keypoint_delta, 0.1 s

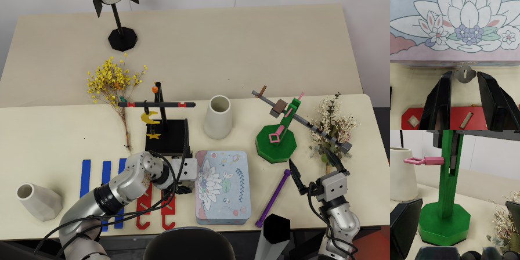R 269 752 316, -34 0 94, 93 -14 33, 82. L -19 809 263, 59 80 0, 0 1 -100, 23. Camera 864, 0 89 46, 100 1 0

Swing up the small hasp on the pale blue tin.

R500500500 L499499500499501484498502514
